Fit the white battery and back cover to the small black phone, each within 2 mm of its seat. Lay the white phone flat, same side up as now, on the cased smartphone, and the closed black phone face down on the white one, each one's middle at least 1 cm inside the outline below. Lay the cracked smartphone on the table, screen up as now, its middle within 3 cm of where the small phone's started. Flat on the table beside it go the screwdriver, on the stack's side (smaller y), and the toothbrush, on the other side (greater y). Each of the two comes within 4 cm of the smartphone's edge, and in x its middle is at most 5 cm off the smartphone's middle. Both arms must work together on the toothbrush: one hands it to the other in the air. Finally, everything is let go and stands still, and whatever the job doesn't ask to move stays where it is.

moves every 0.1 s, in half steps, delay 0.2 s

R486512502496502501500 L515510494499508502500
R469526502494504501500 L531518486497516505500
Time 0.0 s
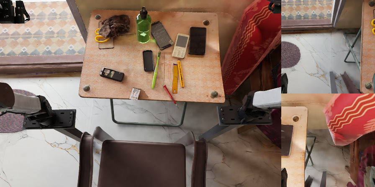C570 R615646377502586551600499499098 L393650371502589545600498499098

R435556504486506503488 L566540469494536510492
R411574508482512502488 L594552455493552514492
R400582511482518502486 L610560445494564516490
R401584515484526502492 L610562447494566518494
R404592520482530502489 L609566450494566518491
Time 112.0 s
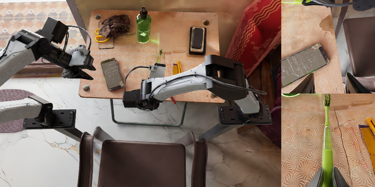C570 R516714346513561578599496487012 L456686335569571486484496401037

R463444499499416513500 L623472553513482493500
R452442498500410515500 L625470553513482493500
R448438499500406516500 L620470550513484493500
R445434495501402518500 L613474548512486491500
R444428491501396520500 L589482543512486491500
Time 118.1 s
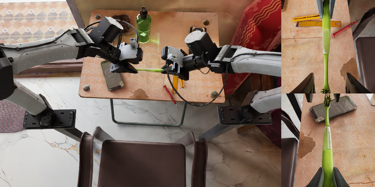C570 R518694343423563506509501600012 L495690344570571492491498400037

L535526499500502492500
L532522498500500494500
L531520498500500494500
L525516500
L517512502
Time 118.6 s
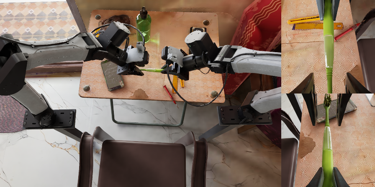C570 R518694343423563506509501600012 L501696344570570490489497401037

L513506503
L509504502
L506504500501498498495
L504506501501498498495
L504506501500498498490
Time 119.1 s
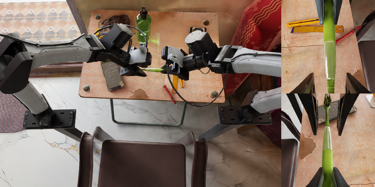C570 R518693343422562506509501600012 L503697344571569490489498401036

L502506501500498500490
L502506501500498500490
L502506501500498500490
L502506501500498500490
L502506501500498500492
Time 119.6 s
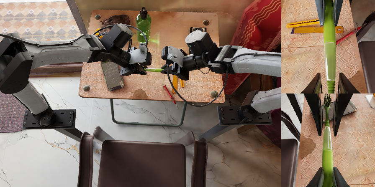C570 R518693343422562506509501600012 L503697344572569490489498401019

L502506501500498500494
L502506501502500500495
L502504501502500500495
L502504501502500500495
L502504501502500500495
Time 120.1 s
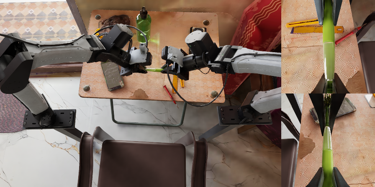C570 R518693343422562507509500600012 L503698344572569490489497401007

R500502500498500500528 L500504502502500500505
R500502500498500500528 L500504502
R500502500500500500517
hold
R502504500
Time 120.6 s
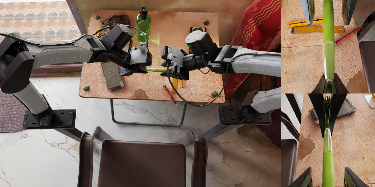C570 R518693344422562507509500600039 L503698344572569491489498401007

R501504498
R510500498
R516494498
R534480495
R552474493 L498498500500498500500
R557482490494506491500 L486500502500484500500
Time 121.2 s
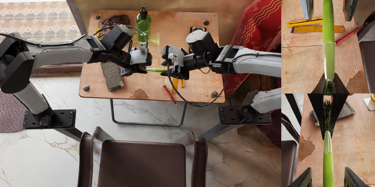C570 R518691343421561508509499600039 L503698344572569491489498401007

R556494486490512486500 L475502500500472500500
R544524478481530476495 L453500504500446498500
R538548480476550469495 L443486512503426495500
R528568479472570462491 L432480524506406492500
R526580487471586458494 L428480533506394492500
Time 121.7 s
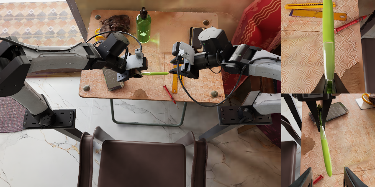C570 R525685341423562513517500599036 L497704341569573500504496400007

R526586496472598454495 L421486539506386492500
R526584506474606453500 L416490542504382493500
R521568511479606458500 L408494542504380493500
R524560513484602463500 L399498540505380495500
R522556513488582470500 L389504534503380497500
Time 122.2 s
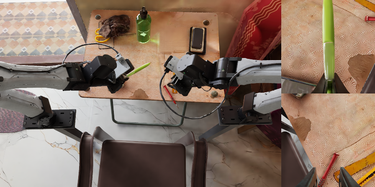C570 R526700333451583527557507582028 L483704341557572538557499418007

R522556515494564475500 L382506530504380499500
R517552516498542482500 L377506529504380501500
R506548517503526487500 L379504527507382502500
R502532516504514491500 L384502523509388504500
R502518514505508495500 L385502517510394506500
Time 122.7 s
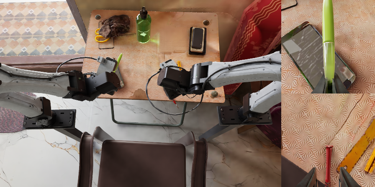C570 R526711333477591534585503552028 L467708343522573564596498471007

R503508512505506495500 L404506514510414506500
R507506511506504492500 L423510515510432506500
R511508510506504490500 L449516517510456506500
R511508510506504490500 L470522522510474508500
R511508510504502491500 L484510518510486506500
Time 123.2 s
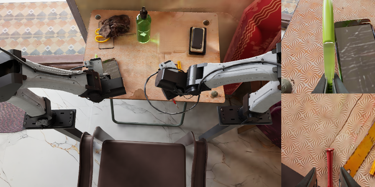C570 R525713334477591535587503549028 L454713345486574566597498523007

R511508510504502491500 L490498517510492506500
R511508510504502491500 L487486514510494506500
R511508510504502491500 L485484512508496508500
R511508510504502491500 L483484513508496508500
R511508510504502491500 L483486513508496508500
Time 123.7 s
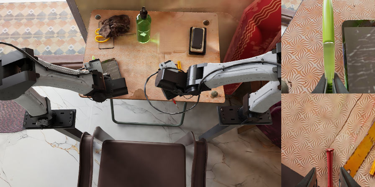C570 R525713334477591535587503548028 L453717346482573565595497530007

R511508510504502491500 L483486513508496508500
R510506508504502491500 L482486511507496511500
R507502504503502495500 L480486511507496511500
R503498503 L480486511507496511500
L480486511507496511500
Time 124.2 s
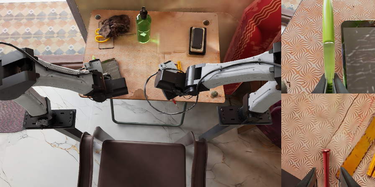C570 R526714334480591536588500548028 L454717346482573566595496530007

L480486511507496511500
L480486511507496511500
L482486509505498511500
L487490505504500509500
L492494502501500506500
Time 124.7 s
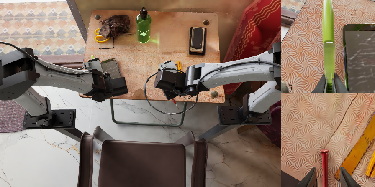C570 R526714335481591537588499548028 L453716347480572567595497531007

L494496501
L496496501
L496496501
L498496500
L498496500
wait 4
R498502499 L498500500
R498504499 L497504503
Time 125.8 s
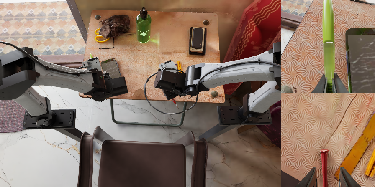C570 R526714335481591537588499548028 L452715347478571567595499532007

R495510497 L498512507
R491514498 L497518511
R491522496 L499526511
R488526495 L498528507
R490530494 L499528502
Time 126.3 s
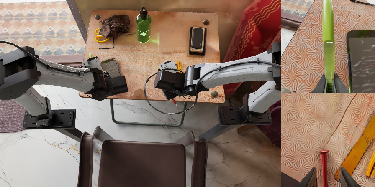C570 R526715335482591537588498547028 L451716349477571567594499533007

R493534496 L500526500
R499538494 L500522500
R507542494 L498518500
R513538493 L498512500500502500506
R511534493 L498510500
